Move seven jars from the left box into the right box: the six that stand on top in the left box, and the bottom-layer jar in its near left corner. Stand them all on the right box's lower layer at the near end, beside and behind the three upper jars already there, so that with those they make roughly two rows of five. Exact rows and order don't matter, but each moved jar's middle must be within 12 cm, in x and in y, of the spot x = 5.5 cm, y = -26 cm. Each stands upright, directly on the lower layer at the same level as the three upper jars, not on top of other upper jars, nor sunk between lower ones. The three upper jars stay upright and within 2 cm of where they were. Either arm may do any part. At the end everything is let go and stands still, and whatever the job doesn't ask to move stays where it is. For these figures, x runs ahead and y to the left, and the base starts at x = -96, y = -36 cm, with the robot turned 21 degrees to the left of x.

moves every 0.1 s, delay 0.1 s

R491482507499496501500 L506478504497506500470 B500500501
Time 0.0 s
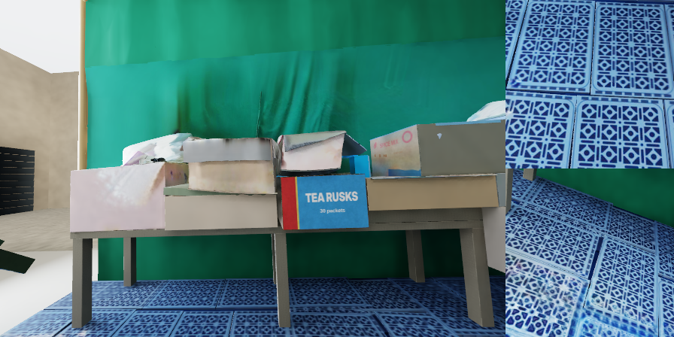C497 R618535294500535594595470512086e683557207 L382536334500562578600500500086e323520227 E500497

R481462513499492502500 L514457507495513501470
R480458514498491502500 L516452509494514501486
R479458514497491502500 L516452509493514501500
R479457515498491502500 L516452509493514501500
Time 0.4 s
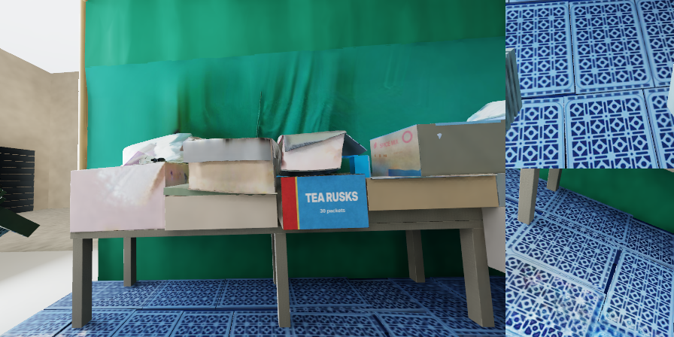C497 R612524299490537592594472521086e680546205 L386520336511567574599500485059e330510227 E500497

R479457516498491502500 L516453510494514502500
R479458515497491502500 L516453510494514503500
R479458515498491502500 L516452510494514502500
R479457515498490502500 L517454510494515503500
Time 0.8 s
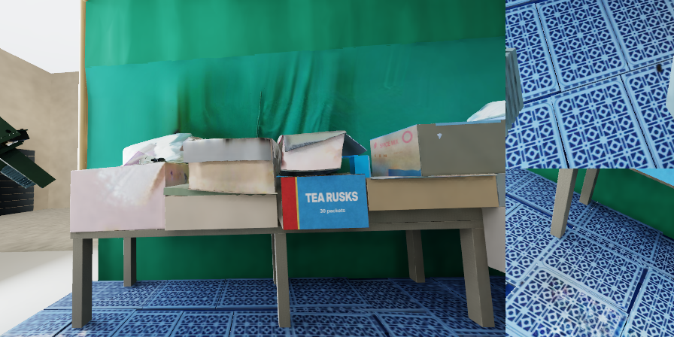C497 R602504306475541588590477536086e674526208 L393495339525574562593501462058e344493238 E500497

R479457515497490501500 L517454510494515503500
R479458515497491501500 L516453510494514503500
R478458516498491502500 L517454511494514504500e559477567
R482464513498492502500 L515462511495512504500e563485570
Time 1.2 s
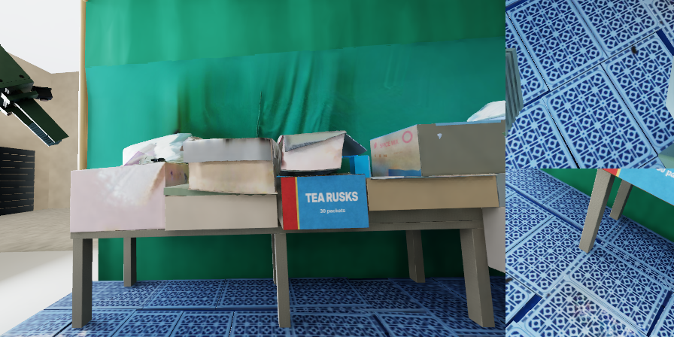C497 R593486313462543582585481550086e669511215 L399472342534580550582501443058e364480257 E500497

R485471510498494501500 L514472510496510503500
R486472510499494501500 L512474509496508503500
R487470509499494501500 L512473507500508502500
R492481505499497500500 L511485508497506502500
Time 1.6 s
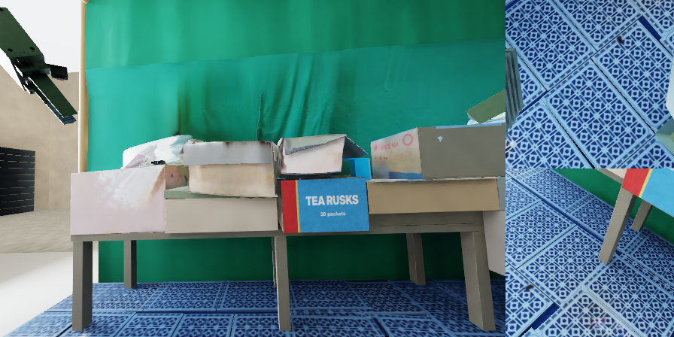C497 R587479316453545576580484558086e665505221 L403464342536584541573503431058e388477279 E500497

R492481505500497500500 L506482505499505502500
R494484503500497500500 L504485505498505502500
R492481505499496501500 L506482505499505502500
R494483504500497501500e507481510 L505485505498505502500
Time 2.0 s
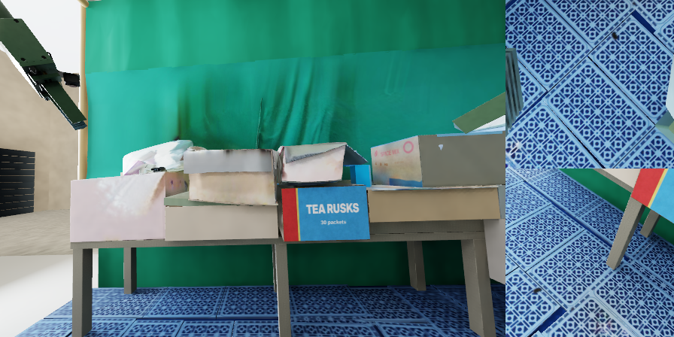C497 R585483318451546574577485562086e667505223 L407466345537585537567503426058e393478284 E500497

R493481505500497500500e505478513 L505483505499506502500
R494483503 L504486505498505501500
R492481506499496501500 L506482504499505501500e505475501
R494484504500497501500 L505485504498505502500e503475501
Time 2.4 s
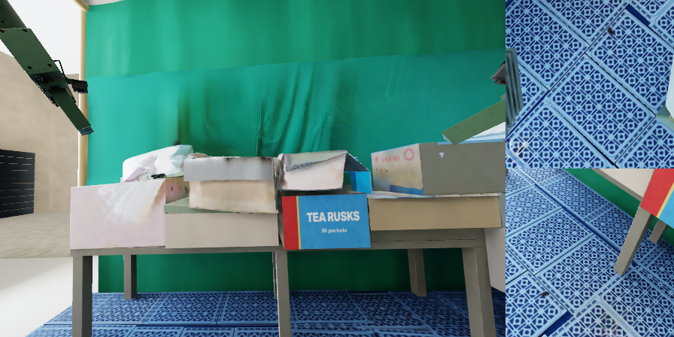C497 R583487320447546571575486565086e670507228 L410470346537587534562504422058e394480286 E500497

R492482505500497500500 L505482504499505502500
R494484503 L504485504498504501500
R492481505499496501500 L505482505499505501500
R494483504500497501500 L504485504498505502500
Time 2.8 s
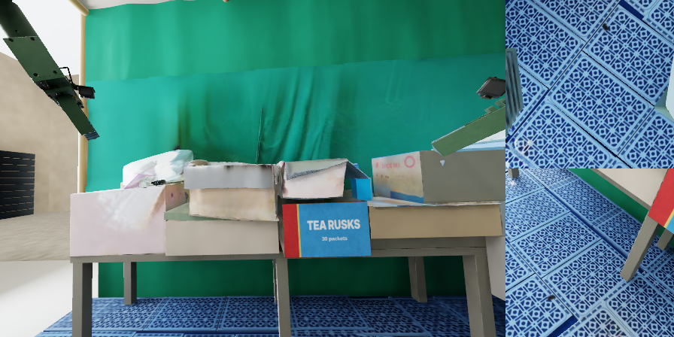C498 R579493324443547568571486569086e671510233 L411474347536588530558504419058e395481286 E500497

R493482506499497500500 L505482504499505502500
R494484504e505480511 L504485505498505502500
R492481506499497501500e504478515 L505483505499505502500
R495484504 L504485504498505502500
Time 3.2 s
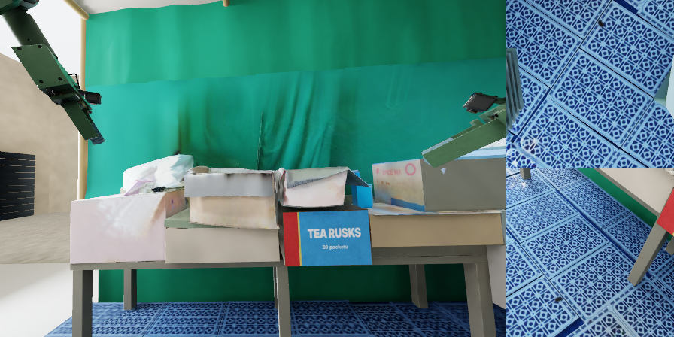C497 R575496324440548564568488573086e671508235 L411475347536590526551504414058e394480286 E500497

R493482505500496500500 L505482504500506501500
R494483504500497500500 L504485505498505501500
R492481506499497501500 L506483505499505502500
R494484504 L505486505498505502500
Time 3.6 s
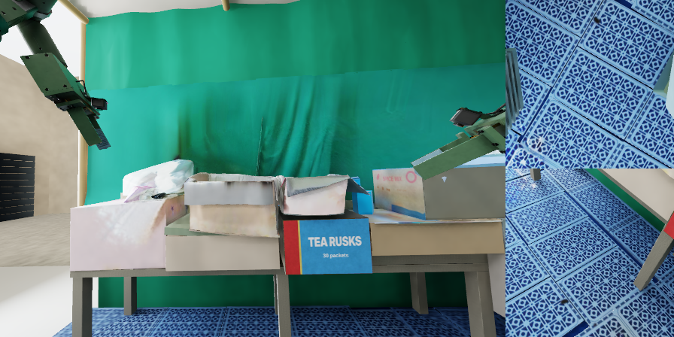C497 R573495325438549561565489575086e672504237 L414473349535591522544504410058e394475288 E500497

R492482505500497500500 L506483504500505502500
R494484504 L504485504499505502500
R492481506499496500500e502478515 L506482504500505502500
R494483504499497501500e504481514 L505486504498505502500
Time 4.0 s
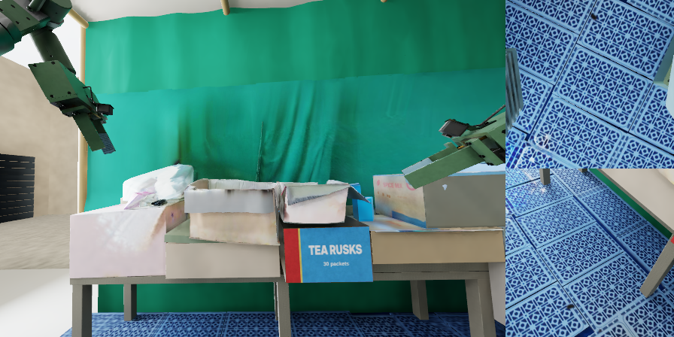C497 R572502326435549558562490578086e675508240 L416479348534592519540505408058e397479287 E500497

R493481506499497501500 L506483504500505502500
R495484505 L504485504499505501500
R492482506500496500500 L505482504500505501500e506480508
R494484504500497500500 L505486505498505502500
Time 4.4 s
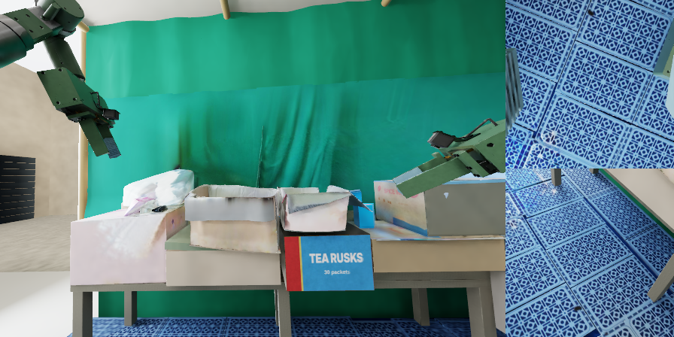C497 R563507328432550554558492581086e669510244 L412482349532593516532505405058e391480289 E500497

R492481506499497501500 L506483504499506502500
R494484505 L504485504499505502500
R492482506499497500500 L505482504500505502500
R494484505 L505485504499505502500
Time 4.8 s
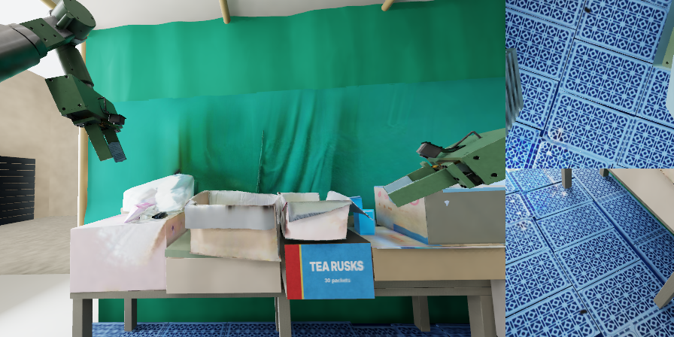C497 R565512333429551549554493584086e675512251 L420486352530594513526505404058e399482292 E500497

R493481506500497500500e501480516 L506483505500505502500
R495483505e503484514 L504486505498504501500
R492482506499496500500 L506483504500505502500
R494484504499497501500 L505486504499505502500
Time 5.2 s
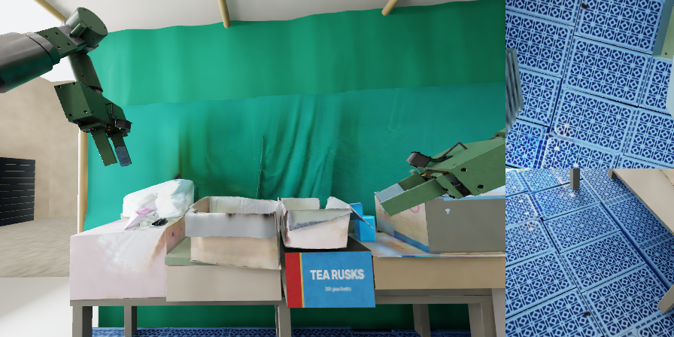C497 R564514335428551547551494586086e676512256 L423488355528595511519505402058e401482295 E500497

R492481506499497501500 L505483504500505502500
R495484505 L504485504499505502500
R493481506500497500500 L506483504500506502500
R494484505 L505487504499505502500
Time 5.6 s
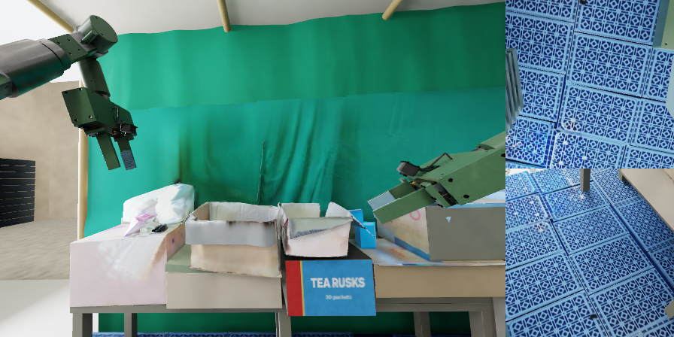C497 R558515338426552543548496588086e672510261 L421487357525596509513505401058e399480298 E500497

R492482506499497500500e498481517 L506483504500505502500
R494484505e501484515 L504486504499505501500
R492481507499496501500 L505482504500505502500
R494484505500497501500 L504485504499505502500
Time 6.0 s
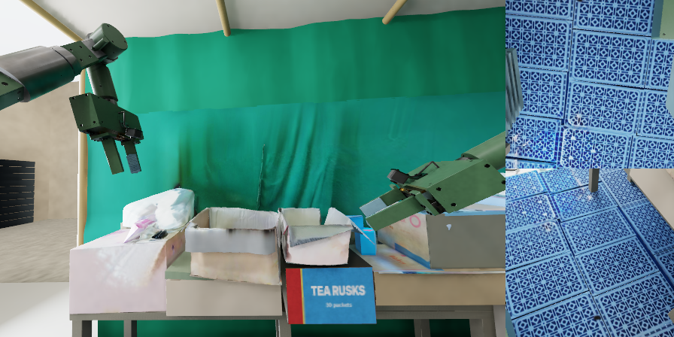C497 R554519335425553538543497590086e671510261 L422490354523597506504506400058e400480295 E500497

R492481506500497500500 L506483504500505502500
R494484505 L505486504499505501500
R493481507499497500500 L505483504501506502500
R495484506 L505486504500505502500
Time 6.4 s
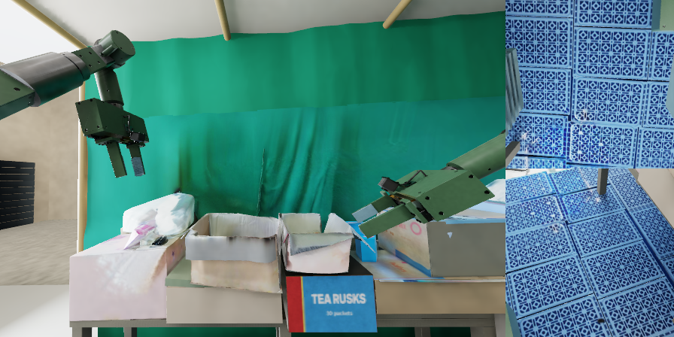C498 R554527339423554534539497592086e673516268 L426496355521598505499505400058e405485296 E500497

R492482506499497501500e497483516 L506483504500505502500e510481505
R494484505e500486515 L504486505499504502500
R492481506500497500500 L506483504500505502500
R494484505 L505486504499505501500
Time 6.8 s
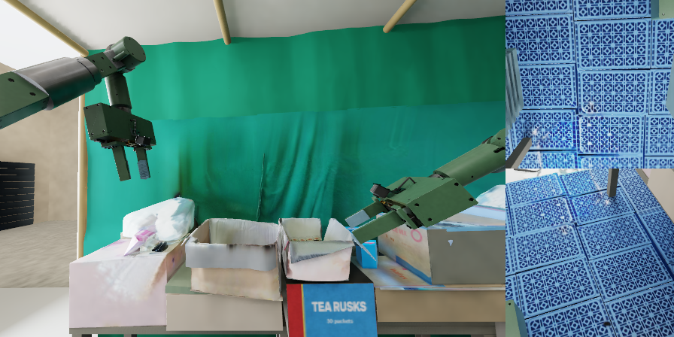C497 R550530342422554530536499593086e670518274 L427499358517598504491505401058e406486300 E500497

R492481507499496500500 L505482504501505502500
R495485506500497500500 L504486504500505502500
R492482506500497500500 L506483504501506502500e509484507
R494484505 L505487504499505501500
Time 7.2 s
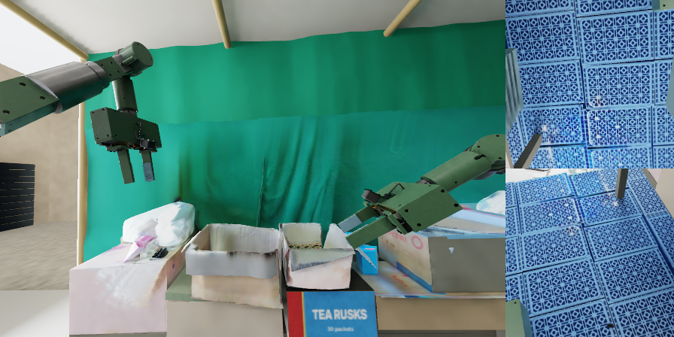C497 R550534343421555526531500595086e672519277 L431501358515599504485506401058e411488299 E500497

R498492503e501495508 L503496503
R500495502e501503505 L501500502
R500497502 L501501501
R499497502 L501502501
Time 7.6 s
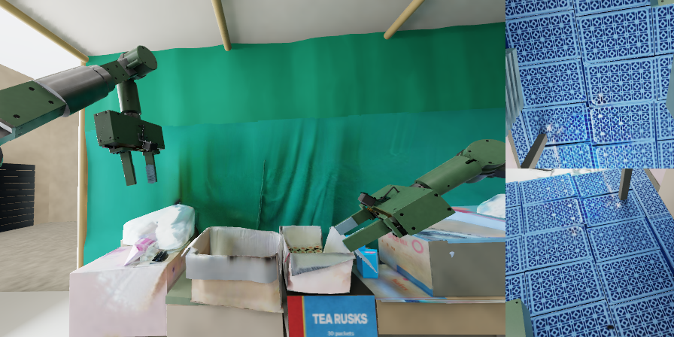C497 R545536344420555524529500596086e668521281 L429503359514599503480505402058e409489300 E500497

R499497501 L501502501
R500498501 L501501502
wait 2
E643717
E643717
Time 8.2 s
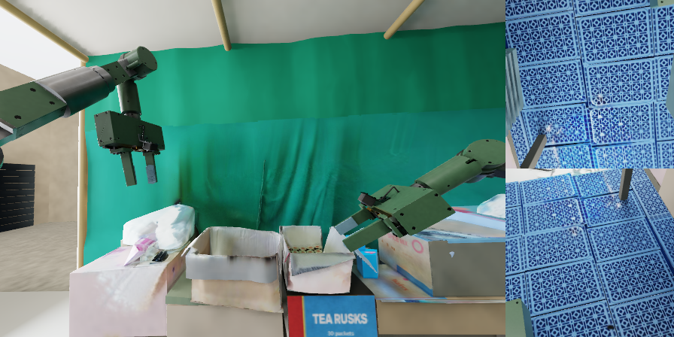C497 R545536344420555524529500596086e668521281 L429503359514599502480505402058e409489300 E500497

E596669
E526599
E501527
hold
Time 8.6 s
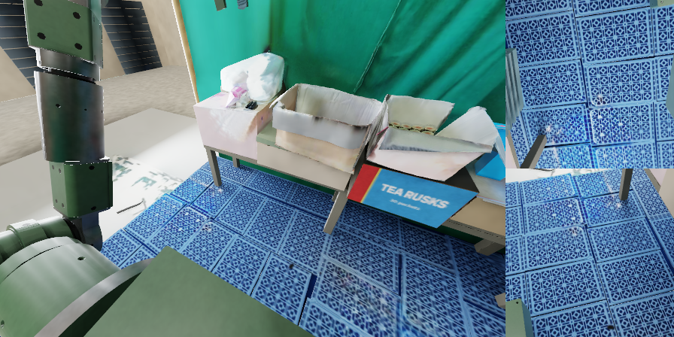C540 R587526303439555557568500573086e669511192 L490493369513599496439505421058e446479325 E529540

hold
B504497500
B508494500
B512491500
B514489500
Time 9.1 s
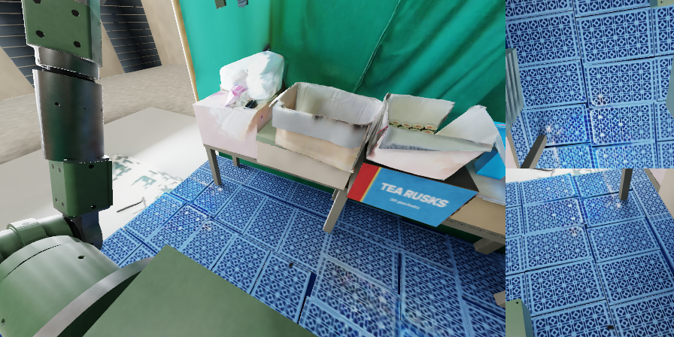C540 R587526303439555557568500573086e669511192 L490493369513599496439505421058e447479325 E529540

B515488500
B515488500
B515488500
B516488500
